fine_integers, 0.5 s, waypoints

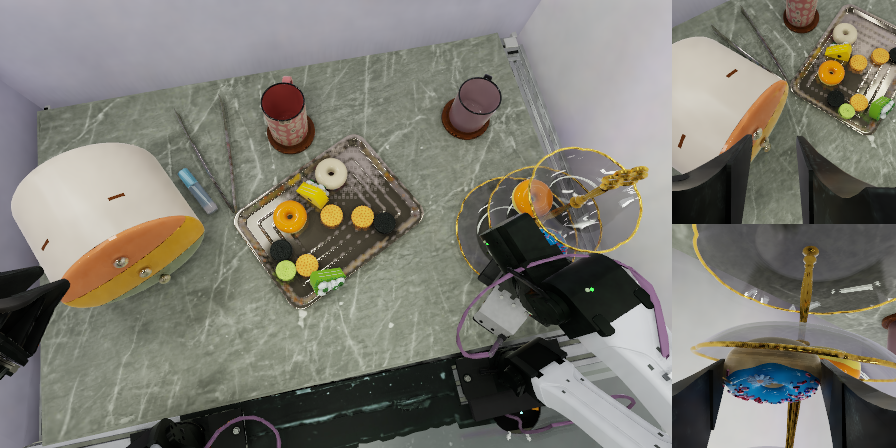R 189 -354 149, 20 -41 -89, 75 64 -13, 69. L 251 294 375, 76 -49 -42, -54 -84 0, 34. Camera 148 3 761, 25 -5 -97, -20 -98 0
18855,-35386,14939,11154,25158,-4269,6873,25065,29368,37517,23218,-6794,14848,3367

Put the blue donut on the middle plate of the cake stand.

18842,-35853,15014,11221,24875,-4396,6115,25085,29377,37498,23225,-6807,14857,3452
